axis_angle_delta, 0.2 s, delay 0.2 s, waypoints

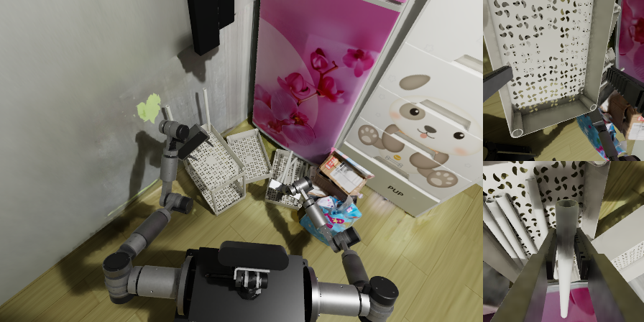R 575 -154 125, 45 6 -89, 26 95 19, 15. L 582 237 421, 27 -33 -91, 58 -70 42, 91. Camera -90 32 1486, 52 2 -86, 8 -100 3

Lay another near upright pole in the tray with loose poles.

right position: 0.4 -0.6 -3.2; rotation: -0.80 -0.34 0.49 3.0; gripper: 0.0
left position: 0.0 0.0 0.0; rotation: 0.15 0.81 -0.57 0.6; gripper: 9.2
